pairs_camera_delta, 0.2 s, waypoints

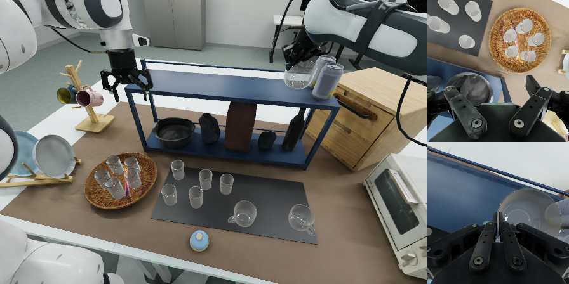R 263 -262 658, -11 31 94, 98 -13 16, 5. L -281 -141 661, -2 83 55, -99 7 -15, 88. Camera 700, 2 -73 -68

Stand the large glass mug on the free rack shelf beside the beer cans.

R: position x=+7 y=-4 z=+25 rotation rx=+0.1 ry=-0.5 rz=+0.1 grip=-5
